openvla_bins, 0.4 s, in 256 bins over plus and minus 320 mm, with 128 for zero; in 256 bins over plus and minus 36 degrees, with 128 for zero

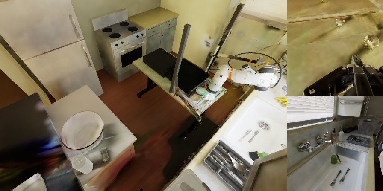R 1372 -130 1747, 58 62 53, 66 -74 15, 0. Camera 1348, 0 -62 -78

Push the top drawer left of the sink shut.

132 131 125 124 132 128 1
